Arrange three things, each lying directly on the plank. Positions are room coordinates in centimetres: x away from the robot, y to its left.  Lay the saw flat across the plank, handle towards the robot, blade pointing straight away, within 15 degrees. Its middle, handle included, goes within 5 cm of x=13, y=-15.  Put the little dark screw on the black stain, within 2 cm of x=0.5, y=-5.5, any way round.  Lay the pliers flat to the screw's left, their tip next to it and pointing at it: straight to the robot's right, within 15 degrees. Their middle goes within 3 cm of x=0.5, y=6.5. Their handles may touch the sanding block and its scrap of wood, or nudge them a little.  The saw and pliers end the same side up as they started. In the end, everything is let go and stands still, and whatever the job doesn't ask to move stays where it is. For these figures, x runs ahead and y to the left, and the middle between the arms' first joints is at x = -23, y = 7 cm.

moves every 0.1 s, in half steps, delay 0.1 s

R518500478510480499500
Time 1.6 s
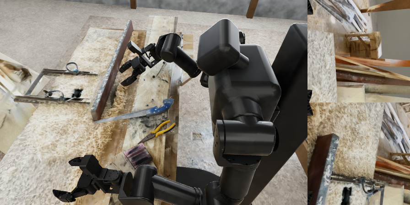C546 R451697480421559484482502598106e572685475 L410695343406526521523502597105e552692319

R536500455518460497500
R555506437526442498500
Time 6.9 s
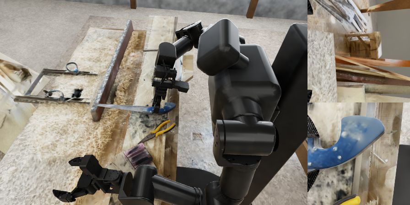C546 R500718443482598500500500400047e557650510 L410695343406526521523502597105e552692319

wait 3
R502500498500500498520 L520500526489516489500
R502500500500500498520 L540500553476530478500
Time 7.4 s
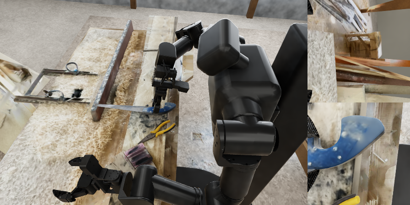C546 R500718443482598500500500400048e557650510 L411696343407528523525503597105e551691318

R498488502500500500516 L554486574460546479500
R494476502502500502507 L566486589448556482500e420446386
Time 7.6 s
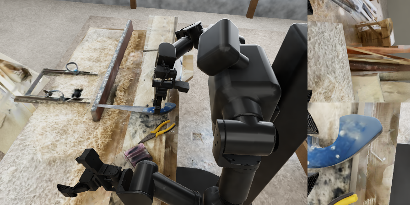C546 R501718442483599499500499400059e557650509 L414697347411537528533507594105e549690314

R491444513502504502500 L571486584443562493500e418428380
R490420521500510500500e494448521 L575488582446566498500
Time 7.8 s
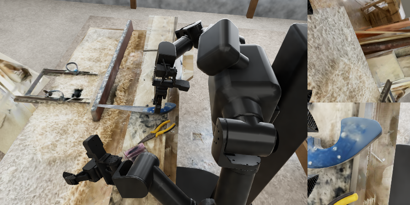C546 R501715443484599499500499400065e557649510 L423696358424551540557523579105e540683300

R471440567502528500493e515424531 L580494576448568502491
R463470605502542498493 L582492573450570506491
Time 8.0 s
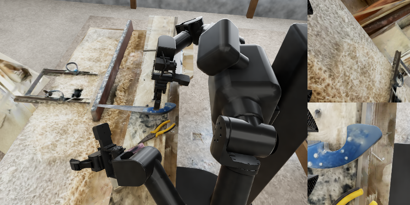C546 R501709444485599499497499400065e556645512 L429695364432558545570533563105e534677291

R464488625502548494487 L584494567452570506485
R466492627502550494490 L588494567452570504489
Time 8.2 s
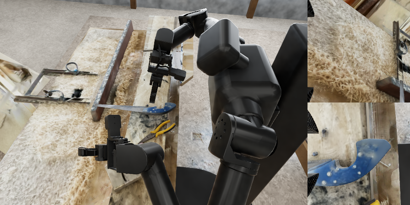C546 R498706453486599501483498401061e559637515 L438695372443566550582543537100e526667283

R468496625501550492487 L591492561450568502484
R468496625499550492491 L595490560450568500488
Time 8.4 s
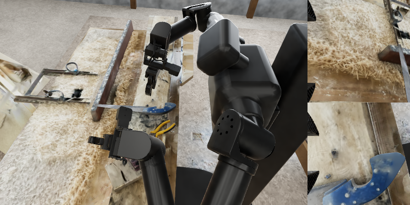C546 R494705468490599503462499407052e564628517 L450695380459576550588547500089e516656281

R468494625498552494487 L601490556445564494481
R468494627498552494491 L603490554439560493486
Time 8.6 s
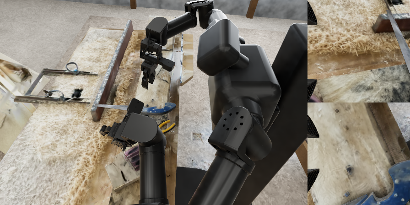C546 R492705477493600503451499413047e565625518 L457695384468583545587545478082e508649283

R468494625498550494487 L605490552435554495478
R468494623496550494491 L602490546431548496484
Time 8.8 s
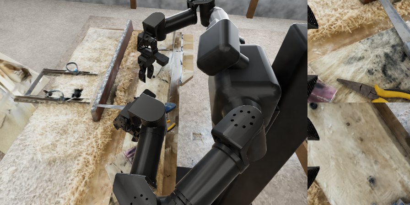C546 R489705489496600503436499423040e566623518 L470694390481593532580533450071e497640293

R469492609496546496489 L588492541438538501480
R472492597496540498492 L571492534446530506487
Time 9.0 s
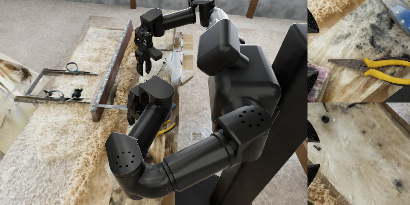C546 R486704502499600502423500436034e566623518 L482693395488599511570516431059e486629310

R480492554498522500495 L538496517470516504492
R492494519500508500500 L504496506492504503500
